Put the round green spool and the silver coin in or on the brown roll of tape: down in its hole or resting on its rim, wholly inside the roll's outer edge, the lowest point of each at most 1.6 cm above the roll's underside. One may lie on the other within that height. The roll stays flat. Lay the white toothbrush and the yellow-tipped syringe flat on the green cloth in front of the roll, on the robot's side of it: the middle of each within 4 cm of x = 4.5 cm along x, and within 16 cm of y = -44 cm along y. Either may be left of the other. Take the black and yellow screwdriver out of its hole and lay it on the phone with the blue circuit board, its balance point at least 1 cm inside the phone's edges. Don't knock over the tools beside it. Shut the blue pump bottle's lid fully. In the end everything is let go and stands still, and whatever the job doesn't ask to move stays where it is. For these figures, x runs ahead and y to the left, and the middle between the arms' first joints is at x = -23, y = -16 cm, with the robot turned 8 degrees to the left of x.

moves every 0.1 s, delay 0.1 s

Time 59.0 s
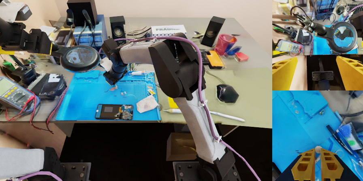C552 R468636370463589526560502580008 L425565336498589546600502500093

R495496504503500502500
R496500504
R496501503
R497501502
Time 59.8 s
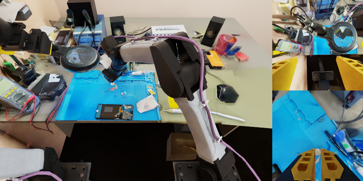C552 R466633372461587529560501580008 L425565336498589546600502500093

R501504498
R501504499
R502504499
R502504499
R506505496499500499517
R509506492499500499517
R511510490499500499519
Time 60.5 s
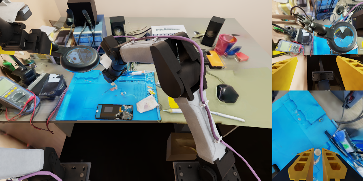C552 R466634372461587529560501580019 L425565336498589546600502500093

R510509491500500500510
R505507498501500501506
R501507501
R500506503
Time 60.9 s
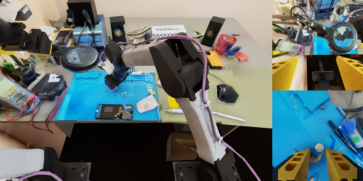C552 R469639368462589527560501580034 L425565336498589546600502500093

R501510502
R502510500
R503509499
R504509498
